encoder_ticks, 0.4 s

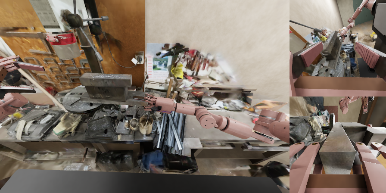R joints -51 65 38 -109 -109 -12 71, 443 50 393, 20 98 1, 0 -1 100, 32. L joints -137 -51 32 -126 -128 119 5, 330 345 587, 29 -90 -32, -91 -16 -37, 79. Torso joints 270. Base. Head 0 41. Camera 60 -3 758, 75 1 -66, 2 -100 1
1470,2788,2480,810,805,1915,2854,32,490,1466,2407,613,593,3402,2107,79,270,0,0,2048,2048,2514

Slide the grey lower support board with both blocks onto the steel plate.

1440,2743,2498,760,791,1916,2877,0,490,1466,2407,613,593,3402,2107,81,270,0,0,2048,2048,2513
